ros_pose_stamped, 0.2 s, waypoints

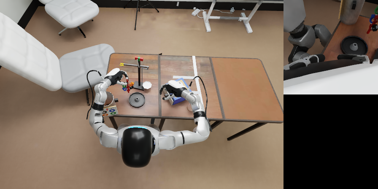R 318 -140 177, -30 72 -62, 92 40 2, 25, tips -19 116 169, -21 153 173, -20 111 95, -39 113 88, -57 125 83. L 405 92 200, -5 -76 -65, 99 -10 3, 11, tips 5 123 166, 5 146 168, 13 112 98, 34 115 95, 53 125 92. Camera -173 -20 1067, 49 1 -87, 4 -100 0
right_pose: {position: {x: 0.3178, y: -0.1396, z: 0.1770}, orientation: {x: -0.489, y: -0.757, z: -0.247, w: 0.357}}
right_gripper: {position: 0.0252}
right_thumb: {thumb_x: -0.0194, thumb_y: 0.1164, thumb_z: 0.1686}
right_index: {index_x: -0.0205, index_y: 0.1527, index_z: 0.1732}
right_middle: {middle_x: -0.0199, middle_y: 0.1113, middle_z: 0.0945}
right_ring: {ring_x: -0.0395, ring_y: 0.1135, ring_z: 0.0884}
right_little: {little_x: -0.0574, little_y: 0.1249, little_z: 0.0835}
left_pose: {position: {x: 0.4054, y: 0.0924, z: 0.1997}, orientation: {x: 0.677, y: 0.606, z: -0.299, w: 0.291}}
left_gripper: {position: 0.0112}
left_thumb: {thumb_x: 0.0052, thumb_y: 0.1228, thumb_z: 0.1661}
left_index: {index_x: 0.0047, index_y: 0.1457, index_z: 0.1682}
left_middle: {middle_x: 0.0134, middle_y: 0.1122, middle_z: 0.0976}
left_ring: {ring_x: 0.0337, ring_y: 0.1145, ring_z: 0.0948}
left_little: {little_x: 0.0530, little_y: 0.1246, little_z: 0.0920}

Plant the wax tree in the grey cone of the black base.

right_pose: {position: {x: 0.3179, y: -0.1398, z: 0.1768}, orientation: {x: -0.489, y: -0.757, z: -0.247, w: 0.357}}
right_gripper: {position: 0.0320}
right_thumb: {thumb_x: -0.0194, thumb_y: 0.1171, thumb_z: 0.1683}
right_index: {index_x: -0.0205, index_y: 0.1522, index_z: 0.1730}
right_little: {little_x: -0.0574, little_y: 0.1250, little_z: 0.0833}
left_pose: {position: {x: 0.3858, y: 0.0586, z: 0.2056}, orientation: {x: 0.720, y: 0.549, z: -0.326, w: 0.272}}
left_gripper: {position: 0.0011}
left_thumb: {thumb_x: 0.0052, thumb_y: 0.1227, thumb_z: 0.1661}
left_index: {index_x: 0.0047, index_y: 0.1462, index_z: 0.1685}
